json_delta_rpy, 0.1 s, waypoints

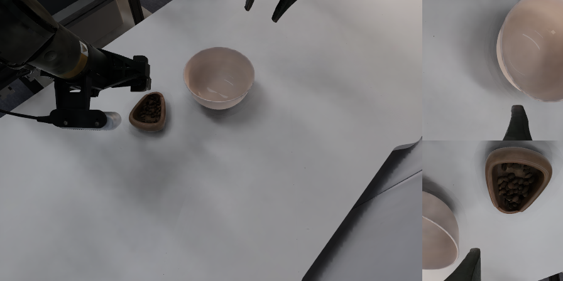R 277 -200 141, -15 40 -90, -80 -58 -12, 99. L 376 83 175, -2 -54 -84, -76 -55 36, 51. Camera 611 -330 545, -30 34 -89, 75 66 0

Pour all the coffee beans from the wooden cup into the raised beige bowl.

{"right": {"position": {"x": 12.6, "y": 10.3, "z": -21.6}, "rotation": {"roll": 0.3, "pitch": 6.0, "yaw": -4.9}}, "left": {"position": {"x": 15.9, "y": -24.3, "z": -13.9}, "rotation": {"roll": -2.4, "pitch": -0.4, "yaw": -2.8}, "grip": 0.50}}
